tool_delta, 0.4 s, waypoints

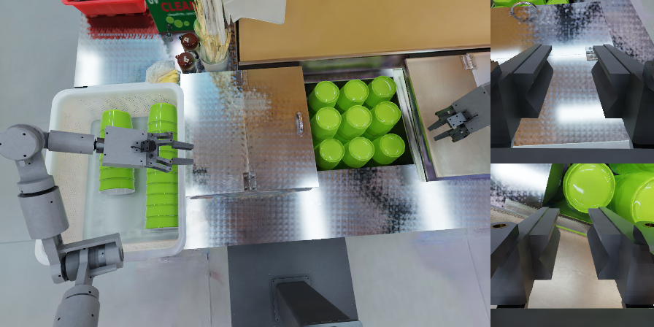R 572 752 294, 0 100 0, -38 0 92, 20. L -158 705 210, 87 49 4, 3 4 -100, 29. Camera 950, 0 97 25, 100 0 0

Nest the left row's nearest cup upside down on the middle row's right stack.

done
